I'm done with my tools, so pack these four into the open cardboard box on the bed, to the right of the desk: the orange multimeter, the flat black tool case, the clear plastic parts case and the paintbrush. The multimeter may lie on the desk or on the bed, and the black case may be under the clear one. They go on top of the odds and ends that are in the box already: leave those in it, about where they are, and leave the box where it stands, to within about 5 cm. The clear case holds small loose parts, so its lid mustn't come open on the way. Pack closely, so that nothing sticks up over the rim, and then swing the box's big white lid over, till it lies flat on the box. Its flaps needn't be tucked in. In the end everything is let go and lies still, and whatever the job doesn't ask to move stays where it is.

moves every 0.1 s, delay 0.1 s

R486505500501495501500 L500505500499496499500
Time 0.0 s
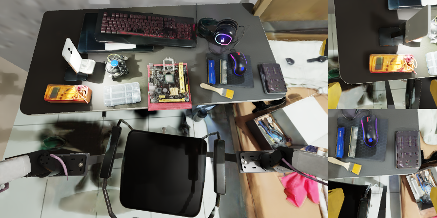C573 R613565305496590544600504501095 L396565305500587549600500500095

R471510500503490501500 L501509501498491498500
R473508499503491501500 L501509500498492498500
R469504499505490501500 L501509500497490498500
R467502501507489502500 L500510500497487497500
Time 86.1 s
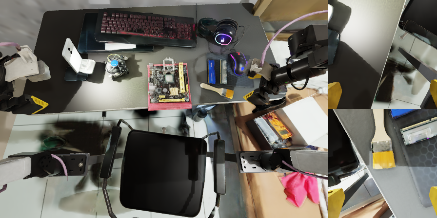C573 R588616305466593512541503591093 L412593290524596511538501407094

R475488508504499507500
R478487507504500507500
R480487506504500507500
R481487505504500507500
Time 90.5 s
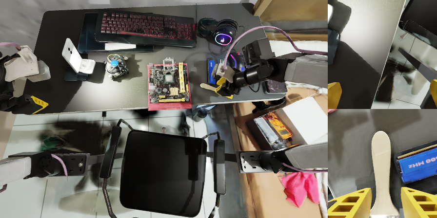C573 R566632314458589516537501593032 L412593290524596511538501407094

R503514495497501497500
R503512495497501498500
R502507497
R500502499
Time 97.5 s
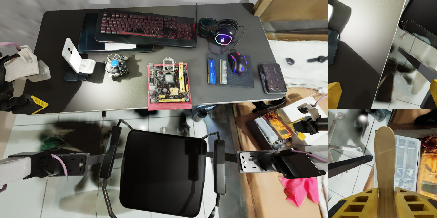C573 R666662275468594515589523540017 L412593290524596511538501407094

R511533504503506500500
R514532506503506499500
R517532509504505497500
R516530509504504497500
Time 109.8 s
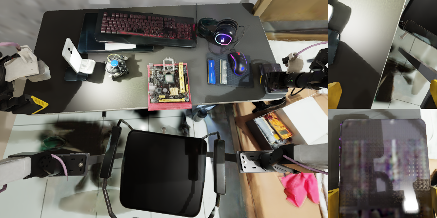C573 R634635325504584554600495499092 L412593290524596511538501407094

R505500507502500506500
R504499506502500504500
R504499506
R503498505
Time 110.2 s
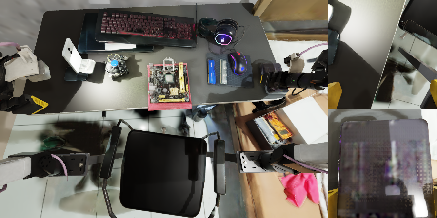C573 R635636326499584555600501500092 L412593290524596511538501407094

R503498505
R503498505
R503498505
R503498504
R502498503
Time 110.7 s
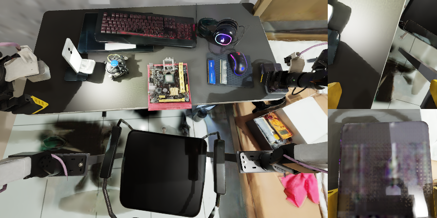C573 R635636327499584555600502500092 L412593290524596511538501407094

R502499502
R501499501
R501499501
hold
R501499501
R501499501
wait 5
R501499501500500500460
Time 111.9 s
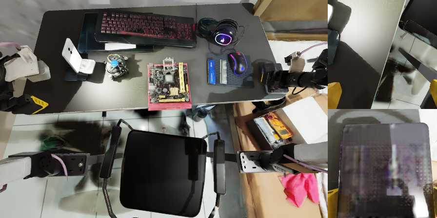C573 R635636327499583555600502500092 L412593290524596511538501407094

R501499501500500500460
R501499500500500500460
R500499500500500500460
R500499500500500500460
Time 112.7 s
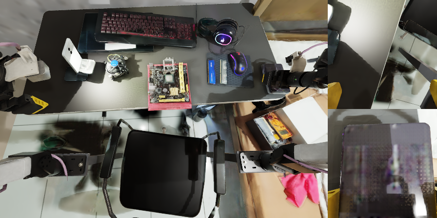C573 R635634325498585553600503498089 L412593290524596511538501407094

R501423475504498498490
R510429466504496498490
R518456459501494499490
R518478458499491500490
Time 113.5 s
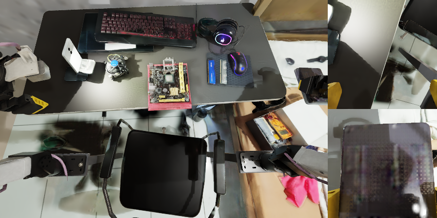C573 R648613305501587550600502496089 L412593290524596511538501407094

R517483479506486498490
R514485484505489498490
R512489484505487499490
R510492483504486500490
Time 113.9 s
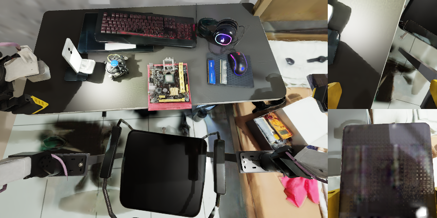C573 R657610296501586551600499500089 L412593290524596511538501407094

R515492478504486501490
R511492484504489500490
R509494485505488500490
R508498484505486501490
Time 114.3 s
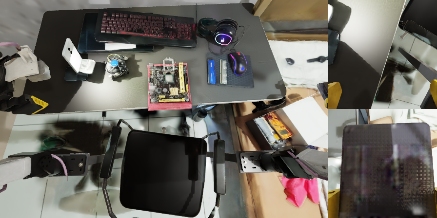C573 R665611288500587550600498504089 L412593290524596511538501407094

R514500480505486501490
R510499485505489501490
R506505488505488500490
R504511491506487500490
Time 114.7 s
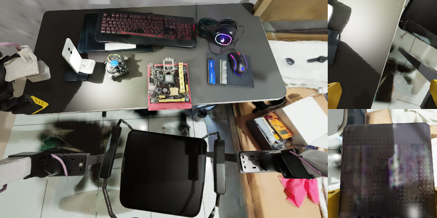C573 R673613279498587549599497510089 L412593290524596511538501407094

R507518488506487501490
R505513492506489501490
R503516498506489499490
R501520503506489498490
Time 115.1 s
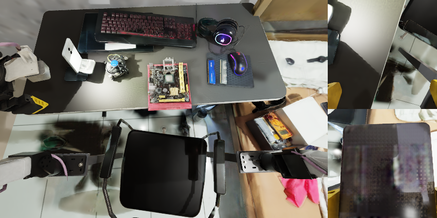C573 R677621273493588548599498517089 L412593290524596511538501407094

R501529503506489499490
R497525504506491501490
R492529503506492502490
R489531506506492501490
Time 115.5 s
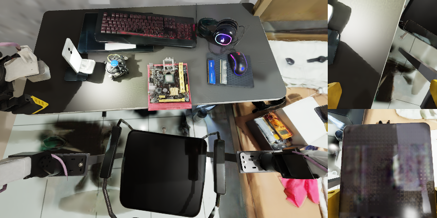C573 R681630272493588547597495524089 L412593290524596511538501407094

R488538507505492501490
R487530507505494503490
R488531507505494502490
R490531507505493501490
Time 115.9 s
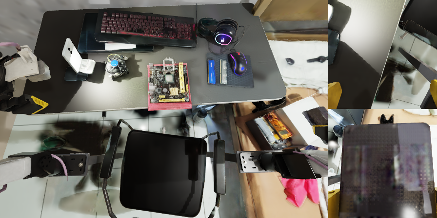C573 R681642272491588547596494528089 L412593290524596511538501407094

R489539507505493501490
R486531507505493503490
R486531507505494502490
R489531507505494500490
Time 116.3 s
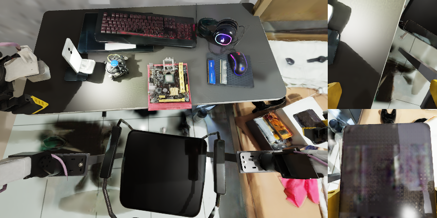C573 R682654272491588547594493532089 L412593290524596511538501407094

R489535508505494500490
R486540508506495501490
R486541508506495500490
R488532508506496500490
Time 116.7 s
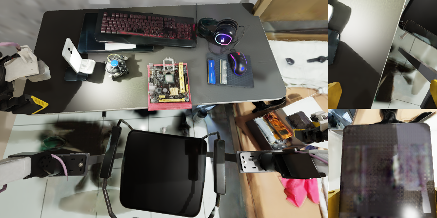C573 R683666272492588547593490534089 L412593290524596511538501407094

R489532509507496499490
R491533510508496498490
R490529510508497499490
R488528511508497500490
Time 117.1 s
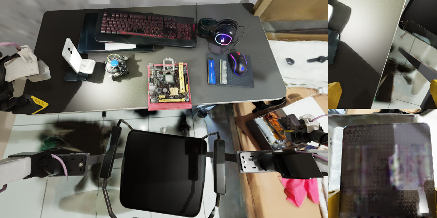C573 R683677272495588548593486535089 L412593290524596511538501407094

R490522512508497500490
R492514512508497500490
R493511511508497501490
R494508512508497502490
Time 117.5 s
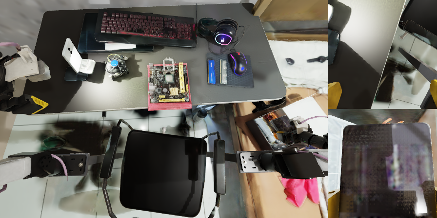C573 R683688272497587549592483535089 L412593290524596511538501407094

R493504512507497502490
R490505511507496503490
R487504510506497504490
R487506509506497505490
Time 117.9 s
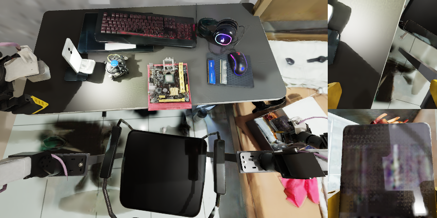C573 R685691273500587550591480535089 L412593290524596511538501407094

R486503509506497505490
R486502509506497505490
R487503509506497505490
R487506509506497505490
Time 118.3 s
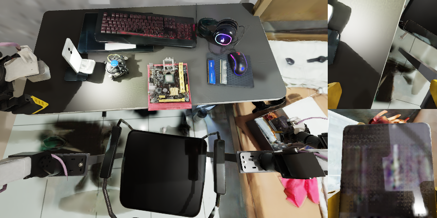C573 R685693273500586550591480535089 L412593290524596511538501407094

R487508509505497505490
R487508509503497505490
R486508509502497505490
R486508508502497504490
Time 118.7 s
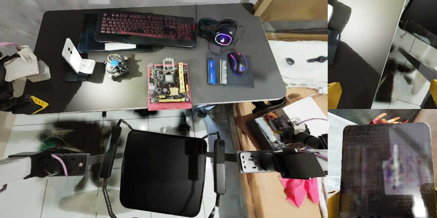C573 R686693274498585553592480535089 L412593290524596511538501407094

R486508508502497504490
R486508508502497504490
R486508508501497504490
R486508508501497504490
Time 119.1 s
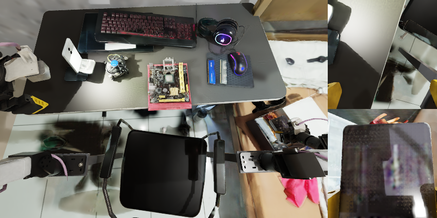C573 R686693274498585553592480535089 L412593290524596511538501407094

R486508508501497504490
R486508508501497504490
R486508508501497504490
R486508508501497504490
R486508508501497504490
R486508508501497504490
R491505504501498501490
R495501500501498498490
R495503500502498497490
R495505501502498496490
R494504502502498497514
R494504502502498499506
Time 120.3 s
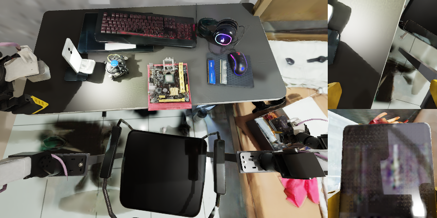C573 R686693273500584554591478535089 L412593290524596511538501407094

R494503502502498500505
R495503503
R496503503
R495503503
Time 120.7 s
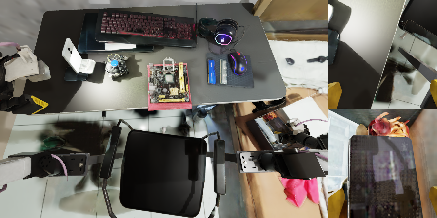C573 R685694273500584554591477536093 L412593290524596511538501407094

R496491500
R496479497
R493467495497500502500
R492455494494500505500
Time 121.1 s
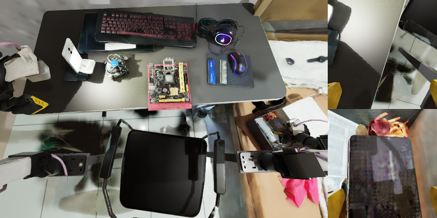C573 R685693273501584555590476536093 L412593290524596511538501407094

R488457492489501511500
R479467489485502517500
R468478485482504523500
R462482485480504525500
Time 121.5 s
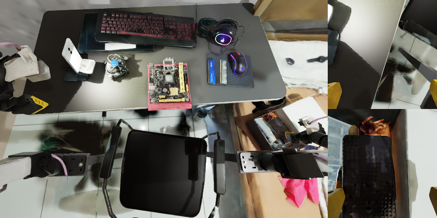C573 R690680271502588548591479536093 L412593290524596511538501407094

R465486488484503521500
R471488491489502516500
R476491493494501512500
R479492495496501509500
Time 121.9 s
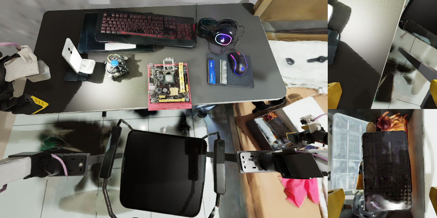C573 R685678269491593536594495535093 L412593290524596511538501407094

R483491497497500507500
R485491498498500506500
R486492499499500506500
R486495499499499505500
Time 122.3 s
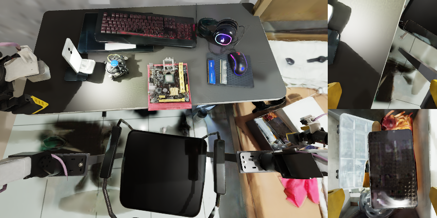C573 R684677268489593535594499534093 L412593290524596511538501407094

R487499499499499505500
R490501499500499503500
R495501500
hold
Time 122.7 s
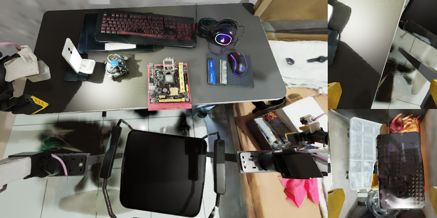C573 R680676268485593534594503534093 L412593290524596511538501407094

hold
R503500501
R503500501
R503500501
R503500501
R503500501
R503500501
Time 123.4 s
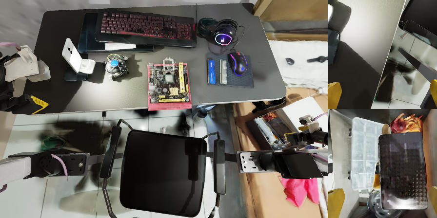C573 R680676267484593534594504534093 L412593290524596511538501407094

R502500501
hold
hold
hold
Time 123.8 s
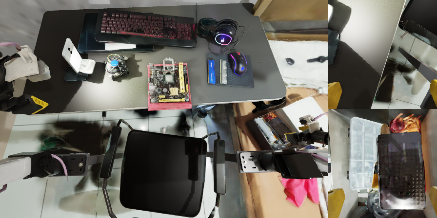C573 R680676268485593534594503535093 L412593290524596511538501407094

hold
R505498497500505503500
R510496495500511505500
R517493492501517509491
R518494488501523513491
R516495486501526516488
R510499486500527519493
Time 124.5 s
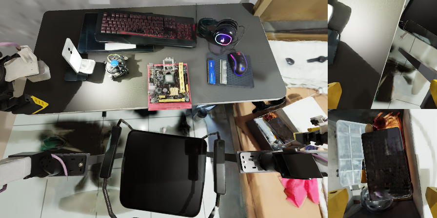C573 R689671266489592538598503521083 L412593290524596511538501407094

R504502487500527522490
R504502487501528522494
R506501487501528522490
R507501487502529522493
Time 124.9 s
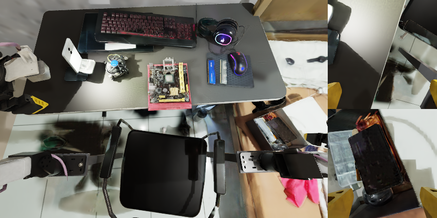C573 R697669262489590542599514497071 L412593290524596511538501407094

R508502488502529522491
R507503489503528521495
R507505489504528521494
R509507489505528521500
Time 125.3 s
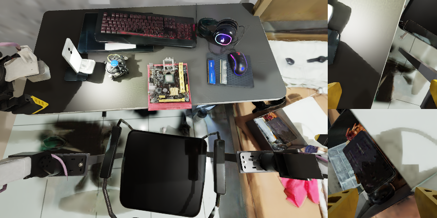C573 R704666257490587548592526472061 L412593290524596511538501407094

R510510489506528520500
R511511490507529520500
R511513490509528519500
R513515491510528518500
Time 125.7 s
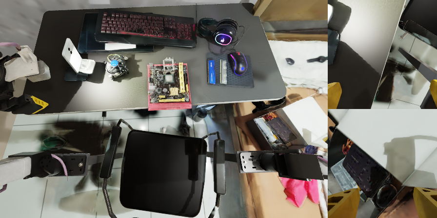C573 R709666254492584554580537453059 L412593290524596511538501407094

R514516491510528517500
R515517492511528516500
R517517492511528516500
R520517492511528514500
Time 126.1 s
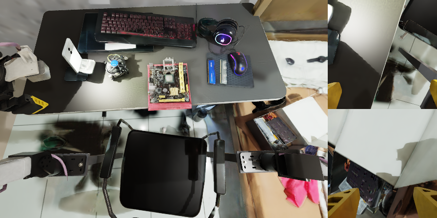C573 R715668250498578562561550438059 L412593290524596511538501407094

R514515495508521511500
R513514495508519510500
R513514496508518509500
R515515495507517508500
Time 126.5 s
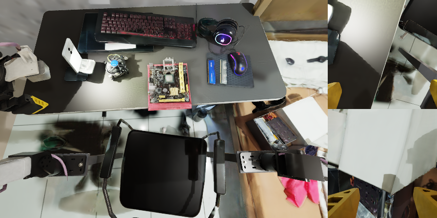C573 R721670248507573568539561431059 L412593290524596511538501407094

R509515495506513507500
R508515495505512506500
R507514497505511506500
R508514497505511505500
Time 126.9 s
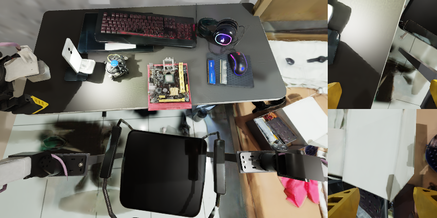C573 R725671246512570570528566430059 L412593290524596511538501407094

R508515496504511505500
R508515495504511505500
R508515495504510505500
R505515497504508505500
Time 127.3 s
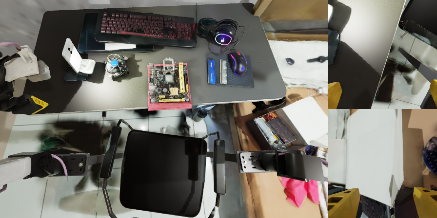C573 R727671245516568571519568430059 L412593290524596511538501407094

R503514498503505504500
R500513499502503503500
R500512500501502502500
R499513499501502502500
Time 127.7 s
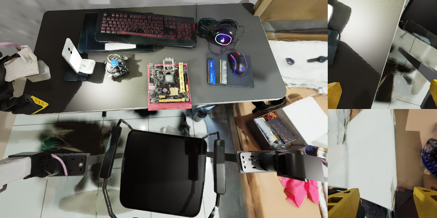C573 R729672245518568572516570430059 L412593290524596511538501407094

R498513499501502502500
R498512499
R499508500
R501502500
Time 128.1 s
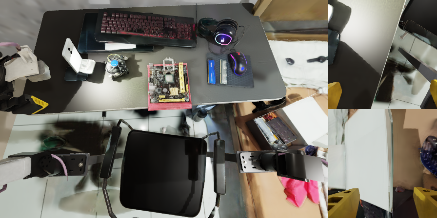C573 R728675245518567572513571430059 L412593290524596511538501407094

R502499500
R502498500
R501498500
hold
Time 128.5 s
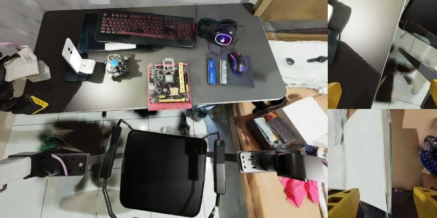C573 R728675245518567572513571431059 L412593290524596511538501407094

hold
R503509510
R506519521
R505521521
R504528529
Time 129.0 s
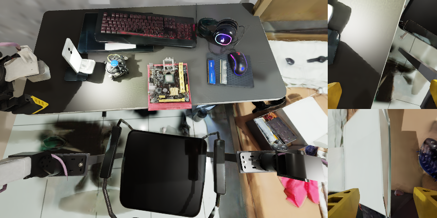C573 R730677246519567572513571430059 L412593290524596511538501407094

R505530532
R509529529
R509528528
R509527527
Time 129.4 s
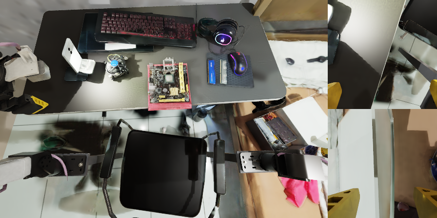C573 R731685254518567572513571431059 L412593290524596511538501407094

R509526526
R509526526
R505514526499500497500
R503502525500499494500
